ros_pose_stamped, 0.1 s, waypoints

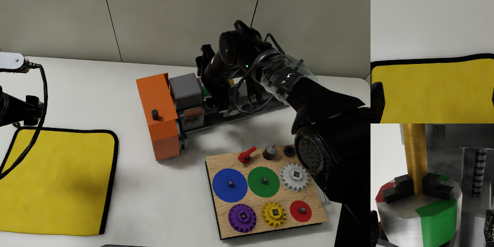R 454 -81 127, 27 21 -94, -90 -29 -32, 79. L 305 299 229, 58 0 -82, -2 -100 -1, 80. Camera 6 -54 708, 51 3 -86, 6 -100 0
right_pose: {position: {x: 0.4545, y: -0.0809, z: 0.1272}, orientation: {x: -0.802, y: 0.571, z: -0.050, w: 0.167}}
right_gripper: {position: 0.0792}
left_pose: {position: {x: 0.3052, y: 0.2992, z: 0.2286}, orientation: {x: -0.953, y: 0.013, z: -0.302, w: 0.003}}
left_gripper: {position: 0.0795}

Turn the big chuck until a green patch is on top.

right_pose: {position: {x: 0.4474, y: -0.0892, z: 0.1350}, orientation: {x: -0.776, y: 0.528, z: -0.156, w: 0.307}}
right_gripper: {position: 0.0801}
left_pose: {position: {x: 0.3047, y: 0.2993, z: 0.2283}, orientation: {x: -0.953, y: 0.014, z: -0.302, w: 0.006}}
left_gripper: {position: 0.0794}
